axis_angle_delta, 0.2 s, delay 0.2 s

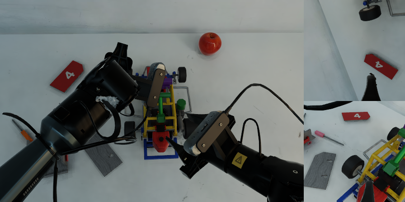R 320 -42 214, 65 62 -45, 73 -67 13, 62. L 434 103 241, 64 13 -76, -76 27 -59, 50. Camera 97 23 684, 53 0 -85, -1 -100 0

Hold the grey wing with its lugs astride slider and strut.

right position: -0.3 3.4 1.6; rotation: -0.73 -0.64 -0.23 11.3; gripper: 2.8
left position: -0.4 2.4 -0.9; rotation: -0.62 0.16 0.77 14.6; gripper: 4.5
